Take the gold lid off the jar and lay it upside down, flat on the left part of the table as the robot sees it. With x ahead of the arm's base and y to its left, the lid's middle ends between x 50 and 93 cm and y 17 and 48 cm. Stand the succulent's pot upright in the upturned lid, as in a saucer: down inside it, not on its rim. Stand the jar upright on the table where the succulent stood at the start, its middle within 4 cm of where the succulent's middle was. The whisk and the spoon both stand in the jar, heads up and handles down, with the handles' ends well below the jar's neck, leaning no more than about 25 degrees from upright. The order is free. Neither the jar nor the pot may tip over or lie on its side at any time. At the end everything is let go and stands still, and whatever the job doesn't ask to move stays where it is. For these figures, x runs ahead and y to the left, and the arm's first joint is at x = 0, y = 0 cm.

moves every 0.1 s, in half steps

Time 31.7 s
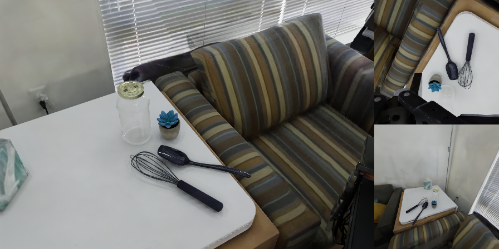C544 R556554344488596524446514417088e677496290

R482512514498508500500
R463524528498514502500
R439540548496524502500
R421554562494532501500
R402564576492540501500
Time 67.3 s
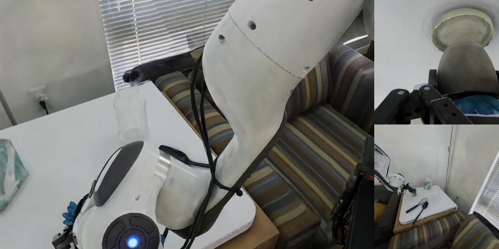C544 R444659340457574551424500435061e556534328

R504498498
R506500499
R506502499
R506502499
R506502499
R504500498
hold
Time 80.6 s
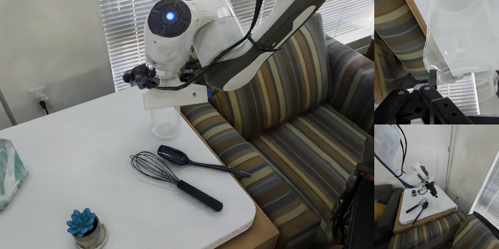C544 R484635423491583555401501483061e578512356

R505502494
R505502494
R505502494
R505502494
R505502494
R505502494
R505502494
R505502494500500500528
R505502492500500500528
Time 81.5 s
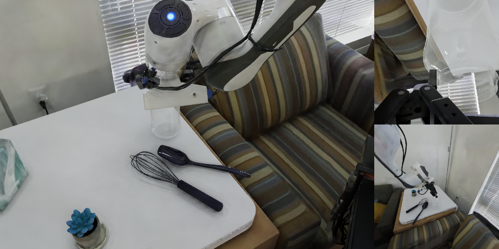C544 R484635423491583555401500483064e578512356

R505502494500500500528
R502496500500500500522
R498470500499492494513
R497450494495484487500
R501420472485466474500
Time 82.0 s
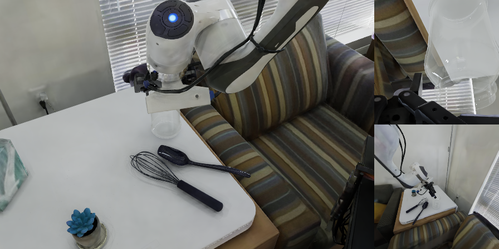C544 R484635420491584553402503479088e579511355

R509396453476452463500
R521394430470440457500
R531404415467432454500
R541452392462424456500
R545498374458418457500
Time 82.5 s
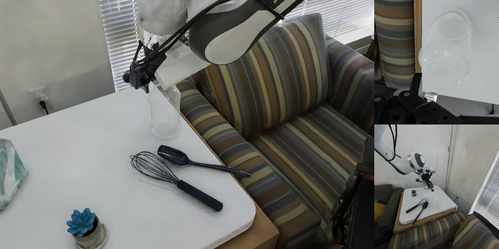C544 R486620406495594534420517442088e587503356

R544554386456412461480
R540590404452410463480
R528608443453416471481
R513618469454424479491
R499598490459440486500
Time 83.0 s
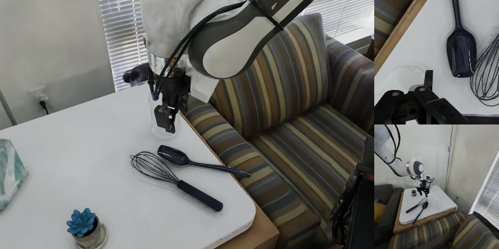C544 R494637391505599510464511407068e589507362

R488574499467454493500e482578558
R480536502476472496500e486554537
R478508502484484498500
R478490502490492499500
R482482500492494499500
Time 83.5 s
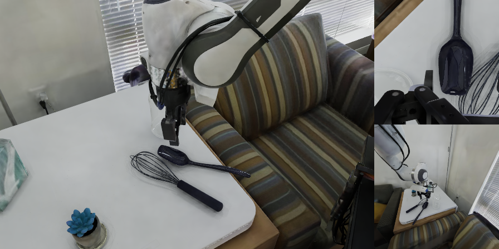C544 R494646391506600502478503403068e587515369

R484482500492496499500
R486486499492496499500
R488490501494498499500
R492496503
hold
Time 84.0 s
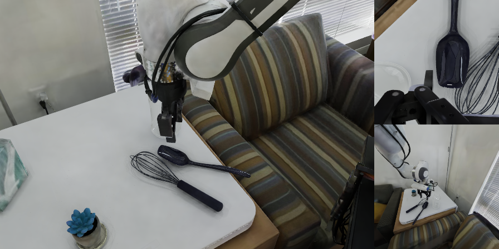C544 R492644391507600499479501402068e587516369

hold
hold
hold
hold
R500496498
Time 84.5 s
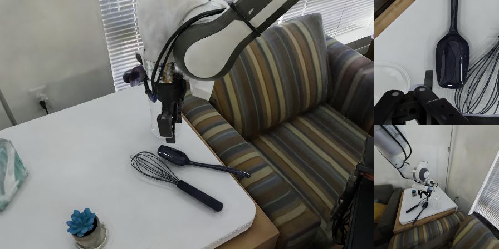C544 R492645391507600498479500402068e587517370

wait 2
R502498500
R504498500
R506516503
R508534503
R512564503
R514590505
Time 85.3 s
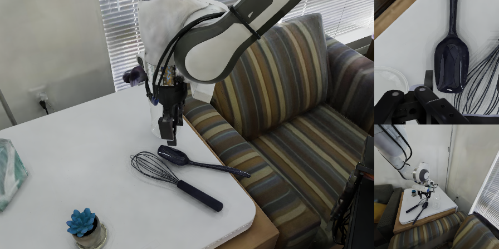C544 R494648391508600497479499402068e586518370

R510600505
R506600505
R500592504
R493586505506502503500
R489572509506504503500
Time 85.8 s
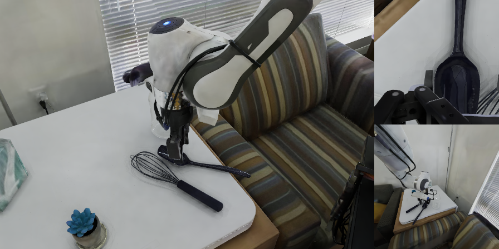C544 R497664390508600496480497402068e583526373

R489564509506504503500
R487544511508502503500
R487528511508502503500
R487516511508502503500
R487510511508502503500
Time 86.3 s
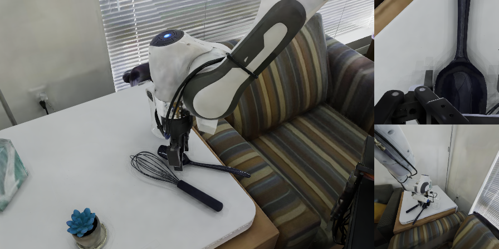C544 R497669390508600495479497402068e582530374

R489510511508502503500
R491512509508502503500
R493512505506502501460
R496510504504500500460
R496506502502500500460
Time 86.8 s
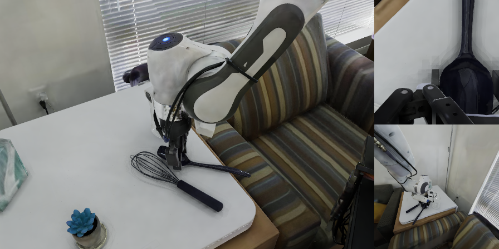C544 R495670391507600499479500402054e581531373

R498502502500500500460
R500502502500500500460
R502502502500500500460
R502502500500500500460
hold
R505478507
R511456511
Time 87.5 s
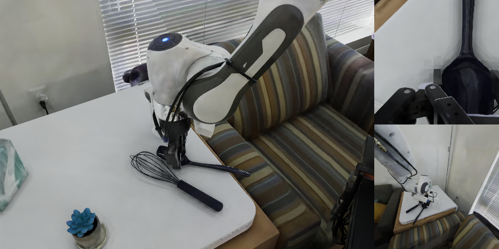C544 R495670392507600499478500402053e581530373

R512408519512510503490
R513362526524520504490
R512328523543534510490
R516312518559544514490
R521312510568550521490
